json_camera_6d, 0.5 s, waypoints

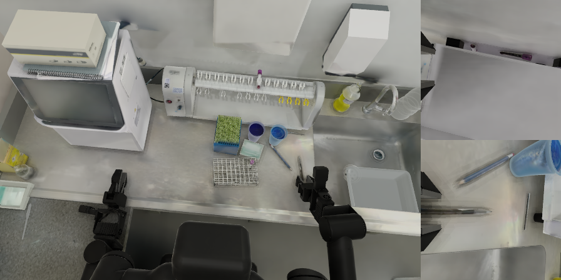R 378 161 1181, -2 -35 94, 100 -2 2, 32. L -349 135 1136, 10 -91 40, -17 -41 -90, 32. Camera 1159, 1 -41 -91
{"right": {"position": [0.378, 0.161, 1.181], "rotation": [-0.013, -0.936, -0.352, 1.000, -0.021, 0.019], "gripper": 0.032}, "left": {"position": [-0.349, 0.135, 1.136], "rotation": [-0.981, -0.018, 0.192, -0.167, -0.413, -0.895], "gripper": 0.032}}

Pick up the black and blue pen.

{"right": {"position": [0.378, 0.159, 1.183], "rotation": [-0.013, -0.937, -0.350, 1.000, -0.022, 0.020], "gripper": 0.030}, "left": {"position": [-0.349, 0.135, 1.137], "rotation": [-0.982, -0.018, 0.190, -0.166, -0.412, -0.896], "gripper": 0.030}}
